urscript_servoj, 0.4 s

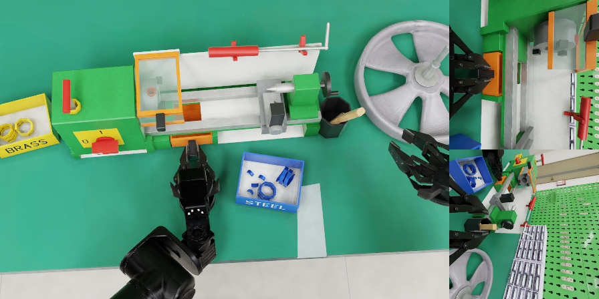R joints -10 -79 52 -103 -64 -22 10, 474 -283 191, 76 60 -24, 62 -78 0, 29. L joints -13 20 -55 -80 37 -6 49, 525 92 28, 95 7 -31, 7 -100 0, 16. Camera 139 38 1089, 35 -1 -94, -3 -100 0
servoj([-0.1786, -1.3750, 0.9035, -1.8047, -1.1092, -0.3809, 0.1691]) # right
rq_move(183) # right
servoj([-0.2214, 0.3534, -0.9656, -1.3942, 0.6500, -0.1026, 0.8474]) # left
rq_move(216) # left

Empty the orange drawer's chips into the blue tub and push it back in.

rq_move(177) # right
servoj([-0.2225, 0.3507, -0.9647, -1.3880, 0.6513, -0.1043, 0.8451]) # left
rq_move(166) # left
